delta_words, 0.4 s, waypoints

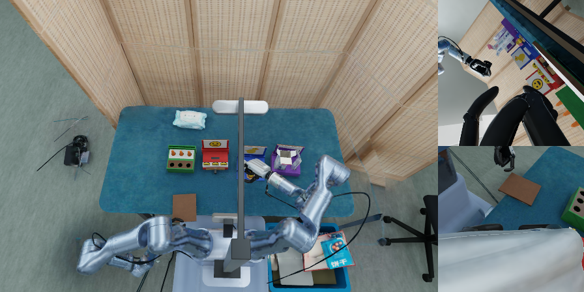R 115 1137 432, -74 58 -34, -50 -14 86, 20, tips -6 99 111, -24 115 139, -25 80 84, -39 82 69, -57 80 62. L -172 1296 251, 79 -5 61, -40 71 58, 34, tips 28 92 117, 56 119 141, 46 80 85, 53 84 62, 67 80 48. Camera 1366, 0 88 47, 100 0 0

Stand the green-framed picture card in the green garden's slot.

R right 0 open 6t500500499i500500500r500500500 L right 3 down 9 near 10 tipnear 8 ccw 14 tipright 15 close 1t500500499i500500500
